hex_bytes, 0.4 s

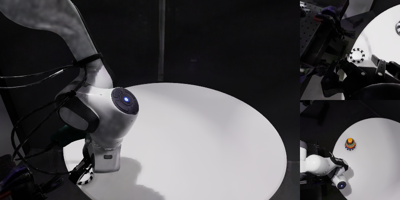R -211 503 453, -47 86 22, 43 0 90, 82. Camera 537, 0 48 88, 100 1 0

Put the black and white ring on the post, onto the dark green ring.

8027FE8007FC7F980A10F
